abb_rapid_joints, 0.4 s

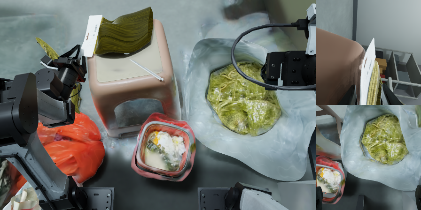R joints -13 77 99 -85 -5 -12, 272 -277 719, 45 -1 -89, 0 -100 1, 98. L joints 12 122 36 79 23 -95, 469 258 488, 97 -20 -11, 13 12 98, 26. Camera 57 -13 1130, 33 1 -95, 0 -100 -1
T_ROB_R: MoveAbsJ [-12.6,77.4,98.7,-85.0,-5.1,-11.9], vmax, fine, tool0;
T_ROB_R: g_MoveTo 98.2;
T_ROB_L: MoveAbsJ [11.7,122.2,36.3,79.0,23.1,-95.5], vmax, fine, tool0;
T_ROB_L: g_MoveTo 25.8;

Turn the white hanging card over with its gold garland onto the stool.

T_ROB_L: MoveAbsJ [11.8,123.7,37.5,78.5,23.1,-95.6], vmax, fine, tool0;
T_ROB_L: g_MoveTo 26.1;
